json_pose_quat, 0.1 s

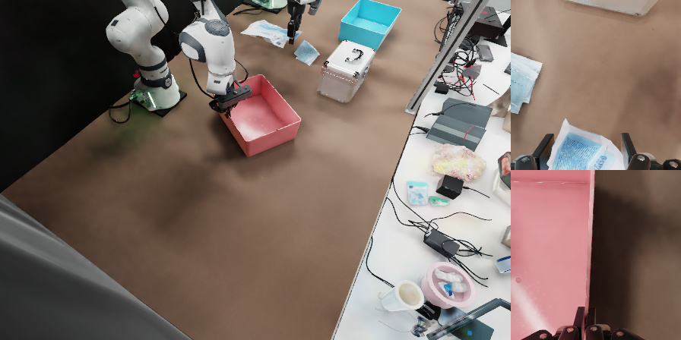R 357 -533 108, -1 4 -100, -45 -89 -3, 5. L 388 -47 186, 4 1 -100, 19 -98 0, 65. Camera 847 -1152 867, -29 49 -82, 86 52 1
{"right": {"position": [0.357, -0.533, 0.108], "rotation": [0.016, -0.973, 0.231, 0.008], "gripper": 0.005}, "left": {"position": [0.388, -0.047, 0.186], "rotation": [0.001, -0.995, -0.094, -0.021], "gripper": 0.065}}

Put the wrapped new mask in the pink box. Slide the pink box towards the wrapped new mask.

{"right": {"position": [0.337, -0.491, 0.114], "rotation": [0.016, -0.986, 0.167, -0.001], "gripper": 0.000}, "left": {"position": [0.399, -0.065, 0.181], "rotation": [0.000, -0.989, -0.145, 0.010], "gripper": 0.026}}
